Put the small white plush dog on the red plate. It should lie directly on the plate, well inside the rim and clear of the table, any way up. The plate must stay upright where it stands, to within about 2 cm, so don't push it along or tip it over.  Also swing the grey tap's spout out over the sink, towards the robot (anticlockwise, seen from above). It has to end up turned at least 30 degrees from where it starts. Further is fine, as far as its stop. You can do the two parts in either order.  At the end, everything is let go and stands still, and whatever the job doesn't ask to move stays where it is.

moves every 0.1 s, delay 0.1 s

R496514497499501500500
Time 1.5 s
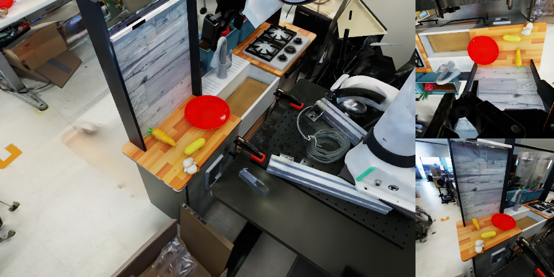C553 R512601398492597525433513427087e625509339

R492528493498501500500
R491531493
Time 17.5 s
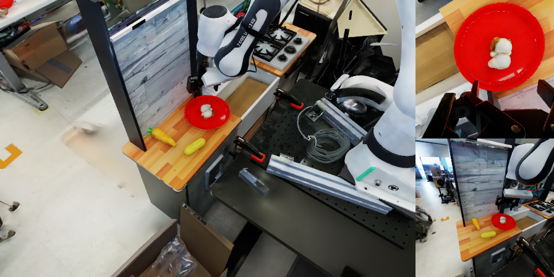C553 R501694450491599506411495456087e573545409

R549440515499507499500
R553436521500508499500
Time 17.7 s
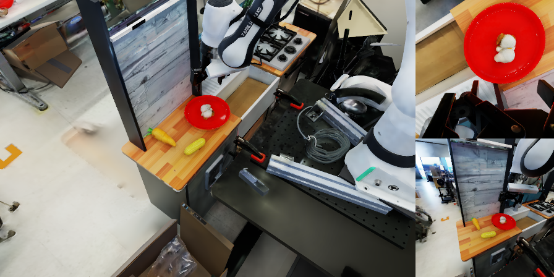C553 R505687453491599507409494459087e578539407

R556434523501508499500
R555434522501508499500
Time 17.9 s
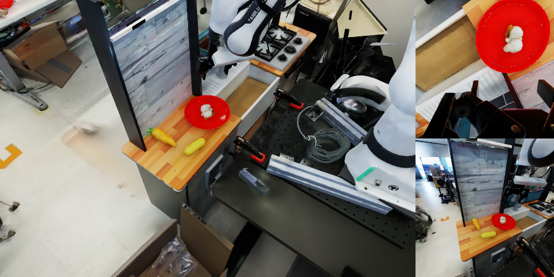C553 R511678458489599508407493463087e584534406

R553435521500508499500
R545440527500509499500
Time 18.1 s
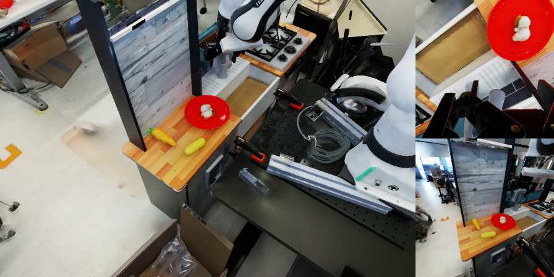C553 R517670464489599510406492467087e590528403

R537446535500510500500
R521463537500509500500
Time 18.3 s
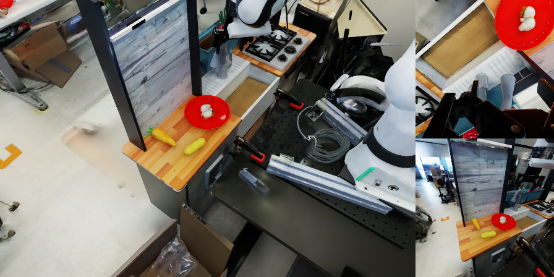C553 R523661471488599512404492472087e594524400

R507477537500507500500
R495489538499506500500
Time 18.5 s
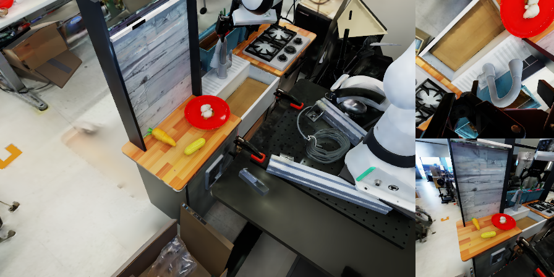C553 R527655478488598514403491477087e596523399

R493496527498504499500
R490506529498505499500
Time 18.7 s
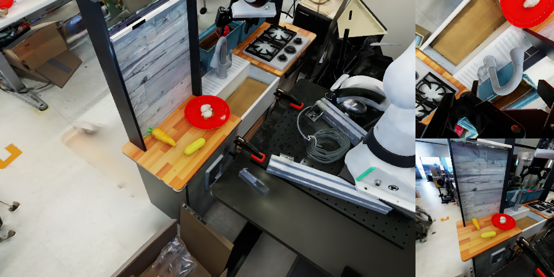C553 R526652483487598515403491479087e597524400

R487512533498507500500
R486514533499507500500
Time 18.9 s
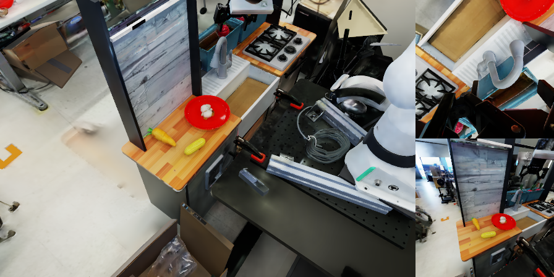C553 R524653487487598515403490480087e596526403

R486525529498506499500
R487534525498504498500
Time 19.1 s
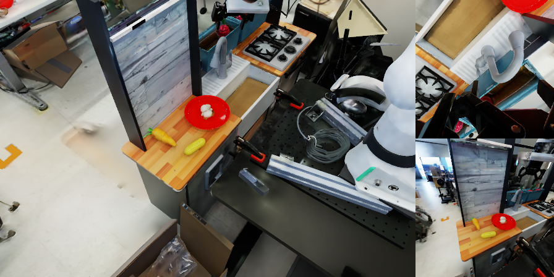C553 R522655492486598516402489482087e594529406

R491529517498503497500
R493533512499503497500
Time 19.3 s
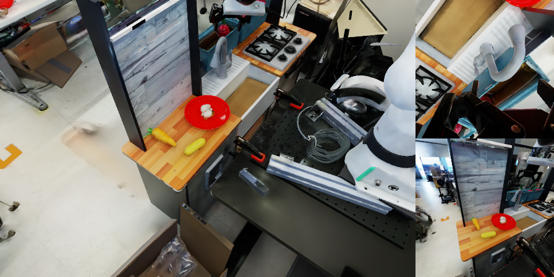C553 R520659495486598515402488484087e592533409

R495535508500502497500
R497532506500502498500
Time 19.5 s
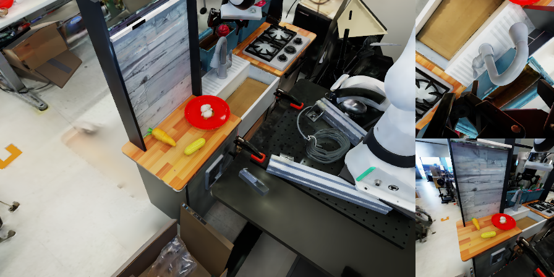C553 R519664496486598514402488484087e590537412

R497528506
R502517501
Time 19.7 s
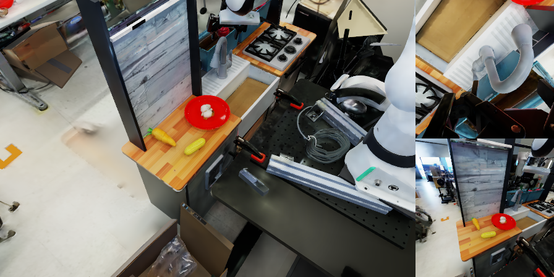C553 R519669496487598514402489484087e589540414

R507508497
R514501491502502498500
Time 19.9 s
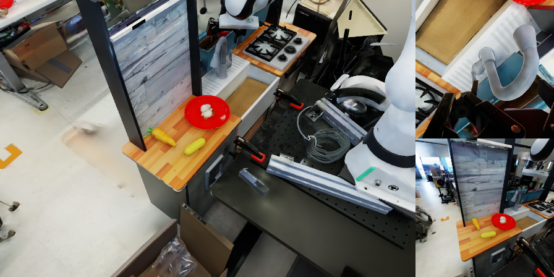C553 R519673497486598513402488485087e588542415

R520498485502502498500
R528497481
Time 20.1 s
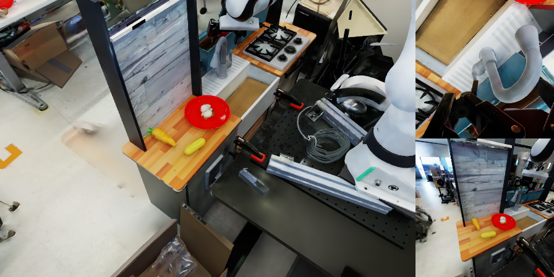C553 R519674496486598514402488485087e588542415

R533494480
R538491483
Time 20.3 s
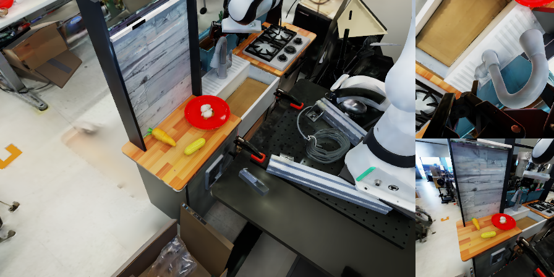C553 R522675495486598514402488485087e589541415

R541490486
R538484490
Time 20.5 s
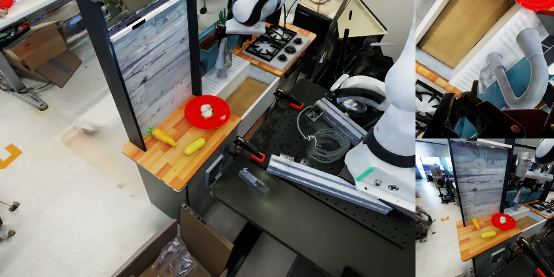C553 R526675494486598514402489486087e591539414

R534478492
R524464492
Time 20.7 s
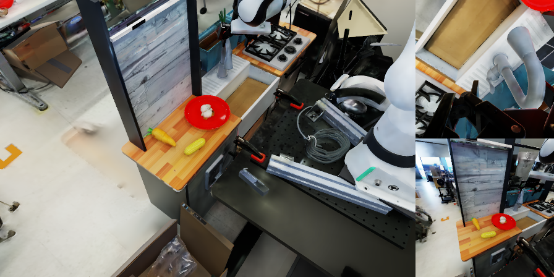C553 R530674494487598515401489487087e593537413

R516451491
R515442485
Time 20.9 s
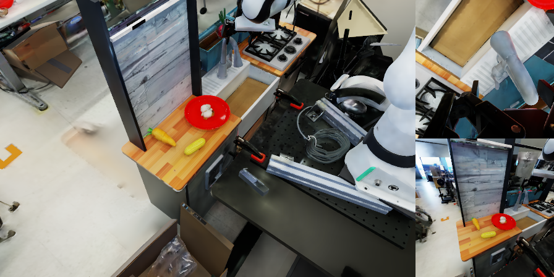C553 R533670495487598516401489487087e594535412

R518438479498499498500
R522447475497499498500
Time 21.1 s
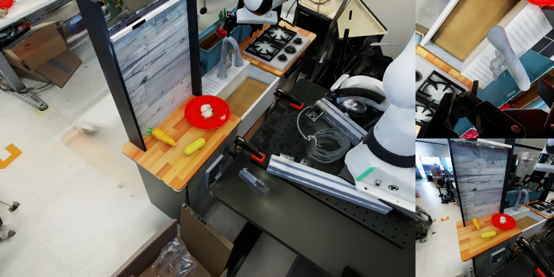C553 R533663495486598517402488486087e597531409

R524457473497499497500
R521473475497499497500
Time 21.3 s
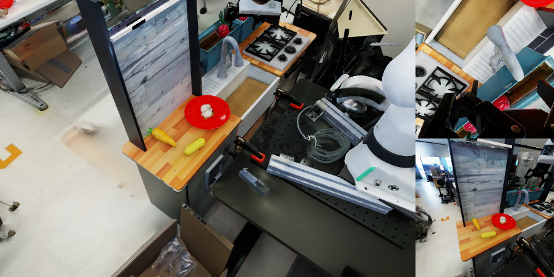C553 R535655494486597517402488486087e599527405

R516486478498499497500
R512494481498500498500
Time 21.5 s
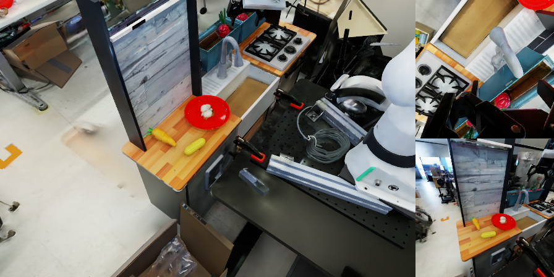C553 R537651493486598517402489486087e600524402

R510497484497500498500
R509497487
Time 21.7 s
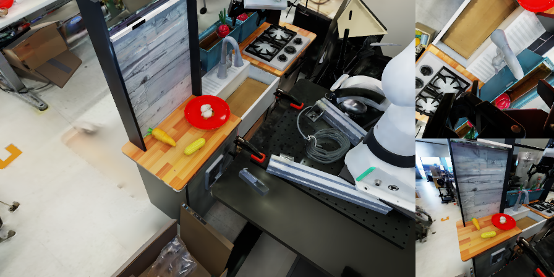C553 R537651492487598517402489486087e600523401

R508495488
R507495490
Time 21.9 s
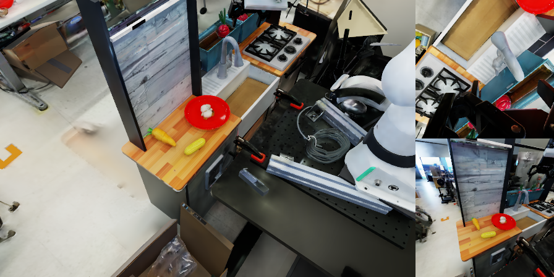C553 R538651491487598516402489486087e601523400

R505495493
R503497495
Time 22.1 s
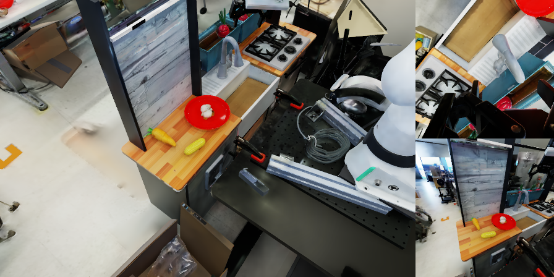C553 R539650489488598515401490486087e601522399

R501499498
hold
